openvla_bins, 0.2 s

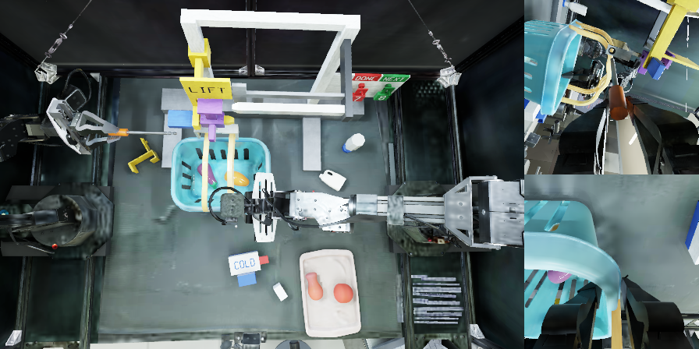R -38 82 773, -53 11 84, 0 99 -13, 18. L -334 -94 702, 100 1 3, 3 -51 -86, 16. Camera 899, 3 -14 -99

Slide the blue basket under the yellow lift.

128 116 130 128 128 127 0 128 128 128 128 128 128 0
